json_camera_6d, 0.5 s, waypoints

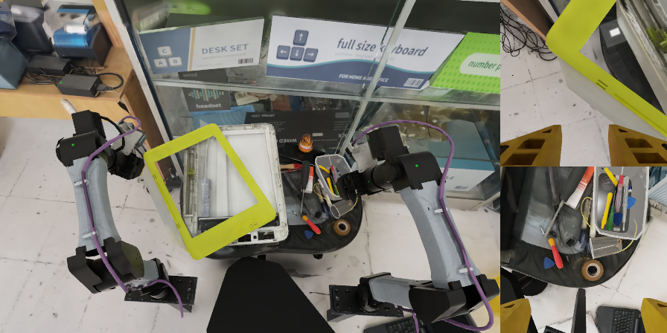R 287 48 813, -11 19 98, 95 -28 16, 73. L -332 -4 851, 10 11 99, 92 37 -14, 28. Camera 995, 0 -53 -85
{"right": {"position": [0.287, 0.048, 0.813], "rotation": [-0.307, -0.941, 0.144, 0.945, -0.283, 0.163], "gripper": 0.073}, "left": {"position": [-0.332, -0.004, 0.851], "rotation": [0.376, -0.925, 0.061, 0.921, 0.365, -0.138], "gripper": 0.028}}

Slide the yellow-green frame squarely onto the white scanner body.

{"right": {"position": [0.130, 0.108, 0.837], "rotation": [-0.689, -0.706, 0.161, 0.707, -0.608, 0.360], "gripper": 0.072}, "left": {"position": [-0.359, 0.002, 0.916], "rotation": [0.839, -0.528, -0.133, 0.469, 0.825, -0.314], "gripper": 0.026}}
